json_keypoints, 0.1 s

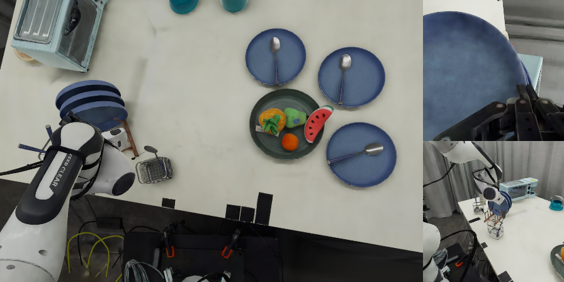R 608 346 215, 61 71 -35, 18 30 94, 4. Camera 421 -205 926, 13 15 -98, -2 -99 -15
{"arm": {"points": [534.7, 260.5, 256.9, 606.0, 342.3, 204.0, 610.5, 349.5, 226.9]}}

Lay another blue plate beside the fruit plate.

{"arm": {"points": [531.1, 258.4, 269.8, 603.3, 341.0, 220.1, 606.8, 346.9, 239.0]}}
